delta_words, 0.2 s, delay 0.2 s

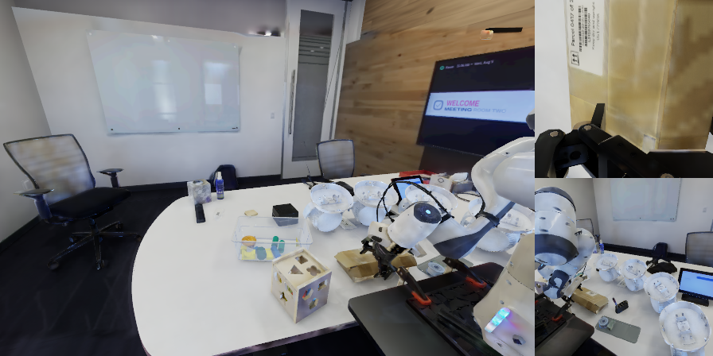R 411 595 670, -12 90 41, 27 43 -86, 88. Camera 655, 1 35 94, 100 -3 0

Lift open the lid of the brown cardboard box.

R left 4 up 82 away 27 tipaway 1 close 10
